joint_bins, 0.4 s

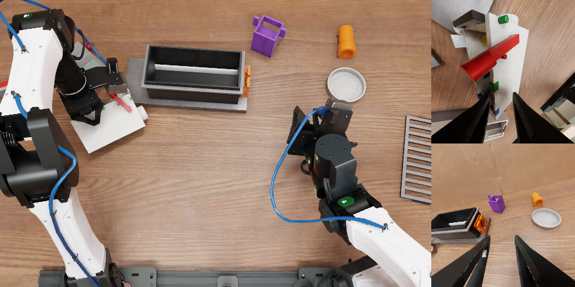R joints 22 68 20 25 15 23, 341 -161 144, 92 9 -38, -1 -97 -25, 40. L joints 9 123 105 -86 4 71, 355 300 96, -23 -11 -97, -85 -47 26, 35. Camera 28 35 895, 31 -1 -95, 0 -100 1

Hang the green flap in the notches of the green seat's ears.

128 128 128 128 128 128 108 127 127 119 136 128 127 94
